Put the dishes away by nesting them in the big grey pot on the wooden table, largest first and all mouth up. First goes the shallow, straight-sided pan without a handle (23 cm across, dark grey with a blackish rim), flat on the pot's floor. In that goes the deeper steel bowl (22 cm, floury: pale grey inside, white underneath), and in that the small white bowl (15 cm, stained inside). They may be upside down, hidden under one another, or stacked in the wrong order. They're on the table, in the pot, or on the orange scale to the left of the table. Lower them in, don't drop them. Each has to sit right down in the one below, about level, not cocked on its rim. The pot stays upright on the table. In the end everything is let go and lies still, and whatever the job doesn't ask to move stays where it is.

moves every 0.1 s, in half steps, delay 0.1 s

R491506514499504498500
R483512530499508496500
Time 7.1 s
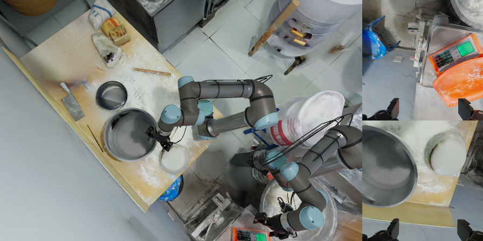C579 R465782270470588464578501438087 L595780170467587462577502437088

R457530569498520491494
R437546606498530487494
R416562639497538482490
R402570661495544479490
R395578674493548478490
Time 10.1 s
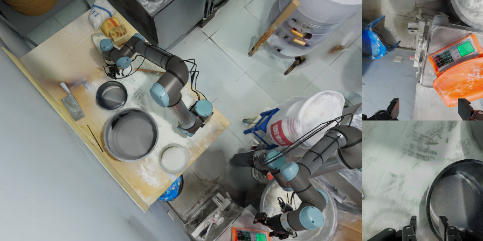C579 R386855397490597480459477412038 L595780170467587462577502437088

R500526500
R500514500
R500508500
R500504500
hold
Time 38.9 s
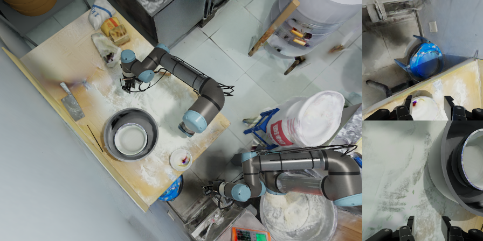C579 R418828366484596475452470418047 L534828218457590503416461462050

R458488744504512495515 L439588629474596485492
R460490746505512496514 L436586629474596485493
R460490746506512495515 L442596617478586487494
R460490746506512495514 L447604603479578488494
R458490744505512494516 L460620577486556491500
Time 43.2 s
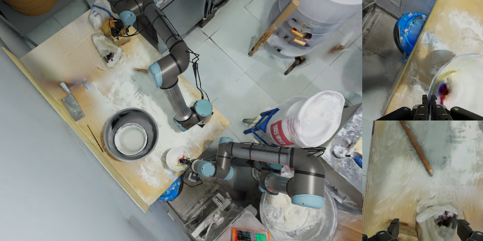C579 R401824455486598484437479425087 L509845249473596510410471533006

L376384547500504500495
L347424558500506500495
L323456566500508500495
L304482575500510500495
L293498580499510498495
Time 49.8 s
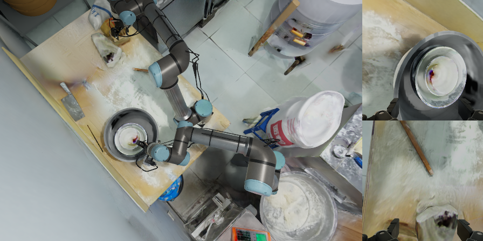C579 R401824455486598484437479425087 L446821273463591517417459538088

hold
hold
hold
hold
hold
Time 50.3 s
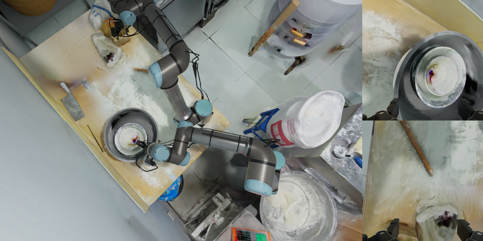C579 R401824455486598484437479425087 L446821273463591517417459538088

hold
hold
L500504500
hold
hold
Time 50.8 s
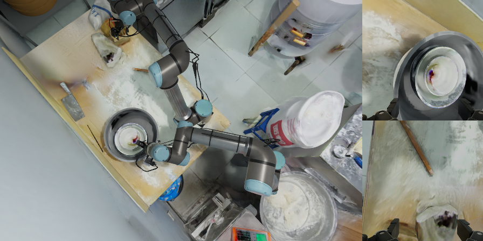C579 R401824455486598484437479425087 L446821273463591517417459538088

hold
hold
hold
hold
hold
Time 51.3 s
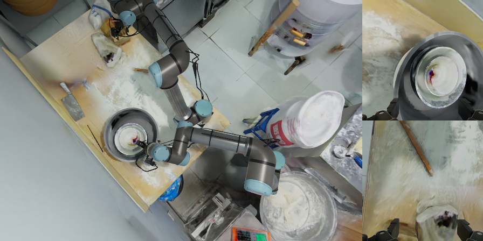C579 R401824455486598484437479425087 L446821273463591517417459538088

done
